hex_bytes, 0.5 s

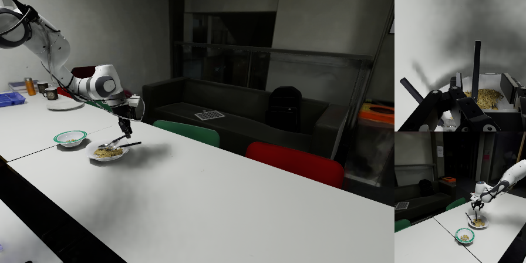R -327 502 1088, 23 97 3, 12 0 -99, 54. Camera 607, 1 40 92, 100 -2 0

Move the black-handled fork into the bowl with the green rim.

81080C9737F87EC8157C2
